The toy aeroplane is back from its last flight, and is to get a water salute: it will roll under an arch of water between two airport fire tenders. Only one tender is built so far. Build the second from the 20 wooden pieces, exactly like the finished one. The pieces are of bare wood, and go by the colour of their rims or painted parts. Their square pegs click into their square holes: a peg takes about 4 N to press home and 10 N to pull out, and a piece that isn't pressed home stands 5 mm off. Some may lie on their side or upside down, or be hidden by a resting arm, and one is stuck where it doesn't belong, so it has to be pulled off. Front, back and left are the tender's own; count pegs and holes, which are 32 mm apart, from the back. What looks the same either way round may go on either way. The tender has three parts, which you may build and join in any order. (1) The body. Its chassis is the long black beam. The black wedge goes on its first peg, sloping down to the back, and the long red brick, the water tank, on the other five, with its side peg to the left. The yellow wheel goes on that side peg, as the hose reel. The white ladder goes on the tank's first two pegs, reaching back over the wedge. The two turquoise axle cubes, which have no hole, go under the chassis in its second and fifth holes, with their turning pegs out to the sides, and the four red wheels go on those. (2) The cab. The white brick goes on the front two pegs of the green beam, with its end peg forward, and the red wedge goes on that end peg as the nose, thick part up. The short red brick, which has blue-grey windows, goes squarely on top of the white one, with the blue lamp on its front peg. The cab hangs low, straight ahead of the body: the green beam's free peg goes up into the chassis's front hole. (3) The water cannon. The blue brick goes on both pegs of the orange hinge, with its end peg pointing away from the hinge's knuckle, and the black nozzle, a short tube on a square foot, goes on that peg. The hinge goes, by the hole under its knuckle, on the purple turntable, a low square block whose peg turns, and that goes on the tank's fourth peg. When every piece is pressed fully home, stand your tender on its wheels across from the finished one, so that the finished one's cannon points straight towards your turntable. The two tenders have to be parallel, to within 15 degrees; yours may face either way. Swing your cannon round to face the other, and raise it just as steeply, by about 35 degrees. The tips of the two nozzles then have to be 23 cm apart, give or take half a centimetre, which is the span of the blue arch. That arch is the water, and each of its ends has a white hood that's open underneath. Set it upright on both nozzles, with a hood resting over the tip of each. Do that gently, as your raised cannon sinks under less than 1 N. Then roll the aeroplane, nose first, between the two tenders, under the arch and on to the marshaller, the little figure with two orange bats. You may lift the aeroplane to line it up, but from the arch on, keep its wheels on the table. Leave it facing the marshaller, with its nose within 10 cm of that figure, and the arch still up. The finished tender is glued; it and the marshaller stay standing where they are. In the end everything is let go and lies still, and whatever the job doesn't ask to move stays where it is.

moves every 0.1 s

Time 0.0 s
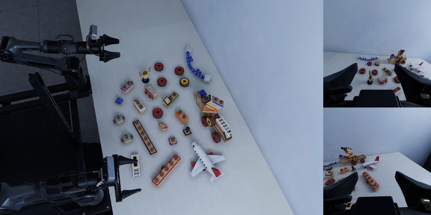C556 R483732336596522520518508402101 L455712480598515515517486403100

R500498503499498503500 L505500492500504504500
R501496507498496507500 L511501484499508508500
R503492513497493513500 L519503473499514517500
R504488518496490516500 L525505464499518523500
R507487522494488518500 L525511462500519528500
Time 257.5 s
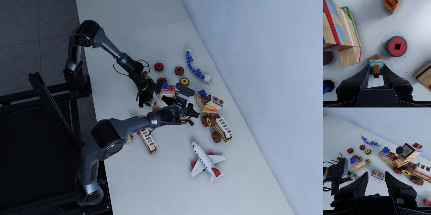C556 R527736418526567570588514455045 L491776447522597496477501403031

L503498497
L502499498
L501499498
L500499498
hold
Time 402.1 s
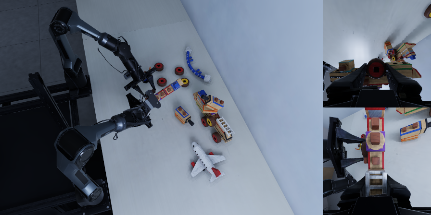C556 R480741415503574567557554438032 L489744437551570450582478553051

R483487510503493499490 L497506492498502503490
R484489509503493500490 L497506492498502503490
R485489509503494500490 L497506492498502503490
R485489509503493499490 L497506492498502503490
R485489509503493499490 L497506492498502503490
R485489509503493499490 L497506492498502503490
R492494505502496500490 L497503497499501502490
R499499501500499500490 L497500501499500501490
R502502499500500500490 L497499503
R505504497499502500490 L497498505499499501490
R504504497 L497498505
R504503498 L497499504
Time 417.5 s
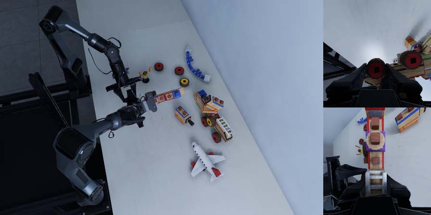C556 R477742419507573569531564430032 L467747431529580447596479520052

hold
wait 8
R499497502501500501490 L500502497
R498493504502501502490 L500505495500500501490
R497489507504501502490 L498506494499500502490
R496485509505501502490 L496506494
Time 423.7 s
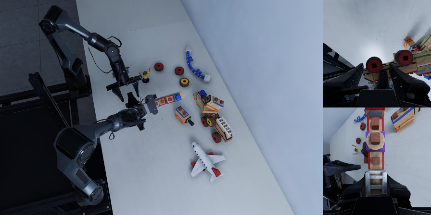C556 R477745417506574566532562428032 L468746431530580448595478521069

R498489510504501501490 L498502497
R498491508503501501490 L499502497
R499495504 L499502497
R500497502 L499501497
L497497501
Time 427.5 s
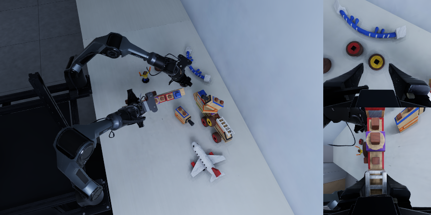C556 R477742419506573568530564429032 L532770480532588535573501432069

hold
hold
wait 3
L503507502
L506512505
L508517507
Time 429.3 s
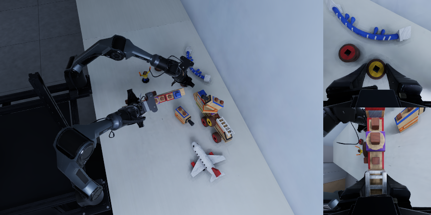C556 R477742419506573568530564429032 L536776483533587535573500432051

L499504500501500501492
L498504500500500501492
L498503500500500501492
L498503500
L498503499
L498503499
L498503500
L498503500
L498503500
L498503500
L498502500
L499502500
L499502500
L499502500
L499502500
L499502500
L499502500
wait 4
L500496501
L501492502
L500485502
L501478501500500499490
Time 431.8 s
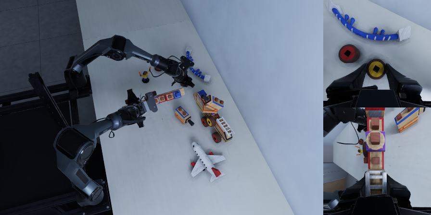C556 R477742419506573568530564429032 L536776484533587536573501431051

L500465495497499496490
L500451488494497492490
L499441481491497489490
L498436477489497487490
L494438473487497486490
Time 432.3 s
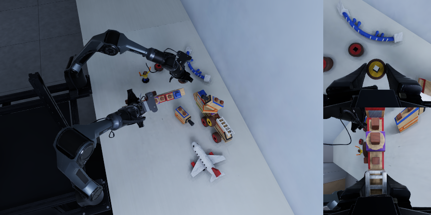C556 R477742419506573568530564429032 L532764480535589530576492435051

L491441469486498486490
L487444467485499487490
L485446467485499488490
L481449467484500488490
L479451467485501489490
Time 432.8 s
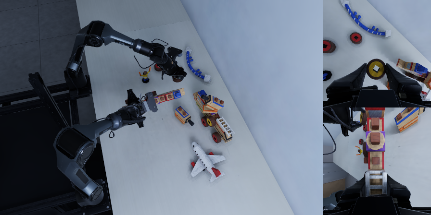C556 R477742419506573568530564429032 L523749469543589516576474440051

L476454466485501489490
L474457466485502490490
L471460466484502490490
L470463466484502490490
L470466466485503490490
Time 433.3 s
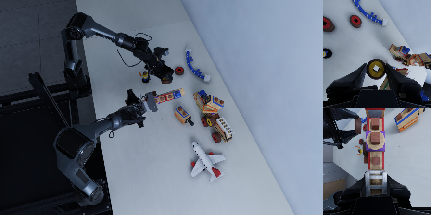C556 R477742419506573568530564429032 L509741457548588499574459447051

L469467466485503490490
L471469468485503491490
L472471470486503491490
L473473471486503491490
L473474471486502490490
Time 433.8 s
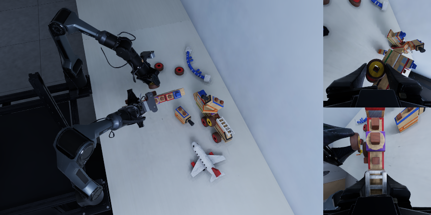C556 R477742419506573568530564429032 L494737446551584483571447454051

L475476472486502490490
L476476473486501490490
L482479473487501491490
L487482473488500491490
L496484478491500492490
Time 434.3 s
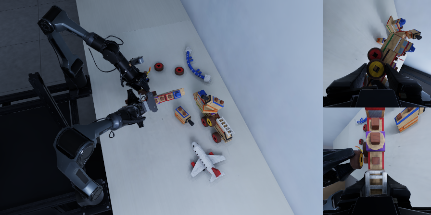C556 R477742419506573568530564429032 L484736437555578471568438461051

L503486484494499493490
L507485488496500493490
L506486488497501494490
L505487489498502494490
L504488491498502495490
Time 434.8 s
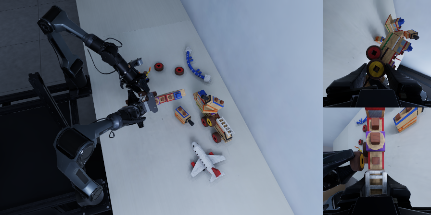C556 R477743419507573568529564429032 L485736435557576469568435466051

L503487491498502495490
L503488491499502495490
L503488491499502496490
L503488491499502496490
L503488492499502496490
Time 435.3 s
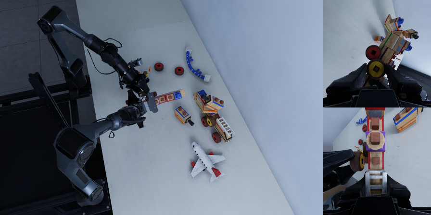C556 R477743419507573568530564429032 L485736434558575469567434464051

L503489493498501496490
L504491499498500497490
R501501498 L504493503
R501501498 L503495503
R500501498 L502496503
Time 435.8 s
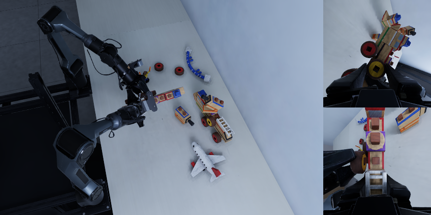C556 R477742420507573568532564430032 L485734431559574467565433464051

L501497503
L501498503
R500502499 L501499502
R500502499
R499502499
R500502499
R500502499
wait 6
L501499500
L502499500500499499490
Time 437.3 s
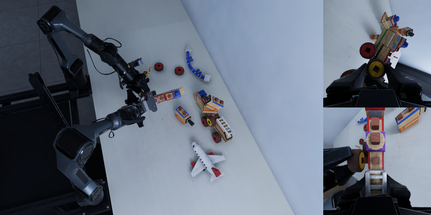C556 R477742420506573569531564430032 L486733432560573467564432465051

L502500499
L501502498
L501504497
L501505496
L500506496
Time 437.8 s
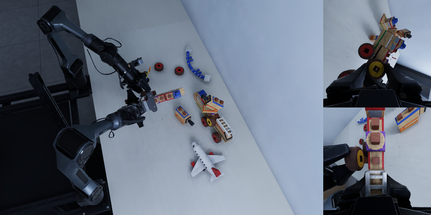C556 R477742419506573569531564430032 L487732432562572467564430468051

L499506497
L499506497
L499506497
L499506498
L499505499
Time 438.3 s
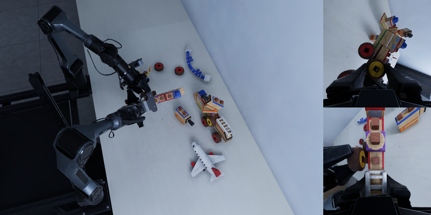C556 R477742419506573569531564430032 L487733431561572467564431467051

L499503499
L499502499
hold
hold
hold
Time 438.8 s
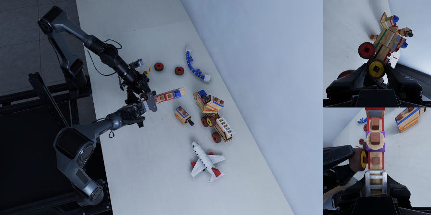C556 R477742419506573569531564430032 L487733431561572467564431466051

hold
L500499502
L501497504499499501490
L500497504
L498498503
L497498502
L497499502
L498499502
L498499502
L498500501
L499501500
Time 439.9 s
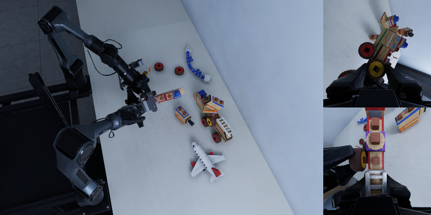C556 R477742419506573569531564430032 L486734431561572467564431466051

hold
L499501500
hold
hold
hold
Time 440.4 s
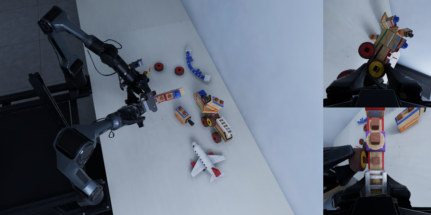C556 R477742419506573569531564430032 L487734431561572467565431467051

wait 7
L501499501
L502498502
L500500502
L498501501
L498501501
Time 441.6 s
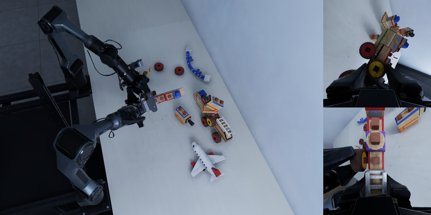C556 R477742419506573568531564429032 L486734431560573468564431466051

hold
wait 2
L500498500
L501498499
L501498500
L501498500
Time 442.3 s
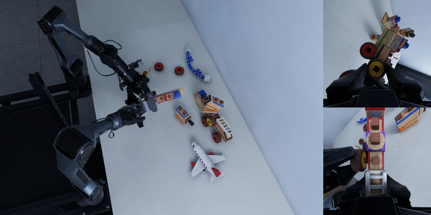C556 R477743419506573568531564429032 L486735431560573468565431467051

L501498499
hold
L501498500
L501498499
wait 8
L500500503
L500499506
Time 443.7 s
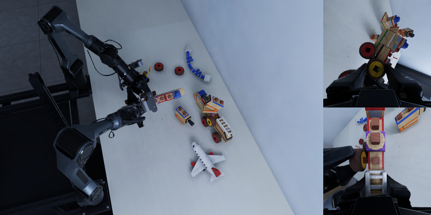C556 R477743419506573568531564429032 L486734431560573467565431467051

L499498505
L499497502
L499497501
L499498501
L500498501
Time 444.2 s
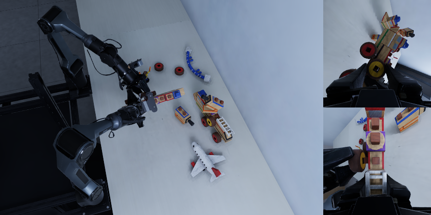C556 R477743419506573568531564429032 L486734431560573467565432467051

hold
L501500500
L502501499
L502501498
L502501498
